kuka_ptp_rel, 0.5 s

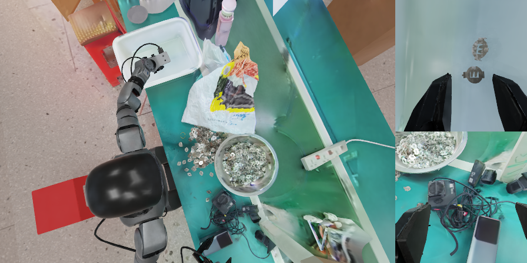R joints 22 -39 -71 -49 27 73 73, 166 -277 213, 74 32 -59, 40 -92 -1, 80. L joints 2 61 28 51 -4 16 -29, 139 552 26, 42 49 -77, 16 -87 -47, 36. Camera 173 9 875, 5 17 -98, 96 -29 0

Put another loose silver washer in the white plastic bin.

L: PTP_REL {A1 -0.29, A2 0.14, A3 -0.08, A4 0.14, A5 0.02, A6 0.07, A7 -0.48}
L: GRIP(38.1)
